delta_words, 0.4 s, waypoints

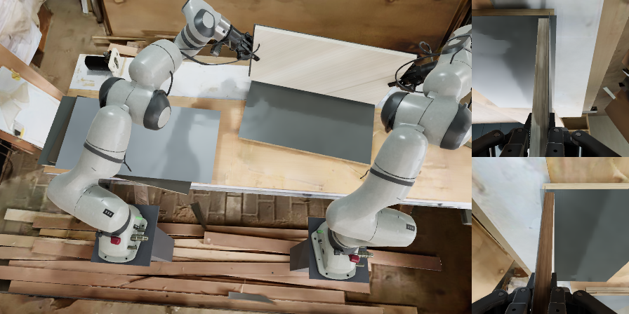R 656 1071 761, -69 71 16, -22 2 -98, 19. L 105 1069 884, 77 61 -16, 22 -2 98, 20. Camera 1274, 1 93 37, 100 -2 0

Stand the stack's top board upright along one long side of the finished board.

R left 1 down 12 tipaway 0 close 19 L right 2 down 13 tipaway 0 close 20
